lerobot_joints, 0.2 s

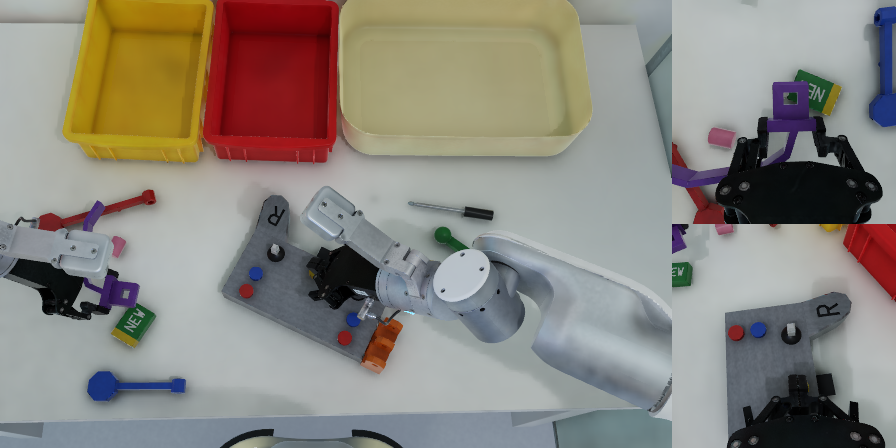R joints 64 47 -86 -109 69 36 -4, 415 4 66, 34 62 -71, 87 -49 -1, 0. L joints -108 64 132 -90 -40 -3 -60, 380 274 58, -5 -50 -87, -100 9 0, 40. Camera 162 5 857, 37 -3 -93, 2 -100 3
{"right_j1.pos": 64.0, "right_j2.pos": 46.5, "right_j3.pos": -85.6, "right_j4.pos": -109.2, "right_j5.pos": 69.5, "right_j6.pos": 36.4, "right_j7.pos": -3.9, "right_grip.pos": 0, "left_j1.pos": -107.9, "left_j2.pos": 64.1, "left_j3.pos": 131.6, "left_j4.pos": -90.1, "left_j5.pos": -40.0, "left_j6.pos": -3.0, "left_j7.pos": -59.7, "left_grip.pos": 57}

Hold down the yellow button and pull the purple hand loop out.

{"right_j1.pos": 64.1, "right_j2.pos": 46.6, "right_j3.pos": -85.4, "right_j4.pos": -109.3, "right_j5.pos": 69.5, "right_j6.pos": 36.4, "right_j7.pos": -4.0, "right_grip.pos": 0, "left_j1.pos": -108.0, "left_j2.pos": 80.0, "left_j3.pos": 128.2, "left_j4.pos": -96.0, "left_j5.pos": -34.7, "left_j6.pos": 2.1, "left_j7.pos": -61.6, "left_grip.pos": 0}
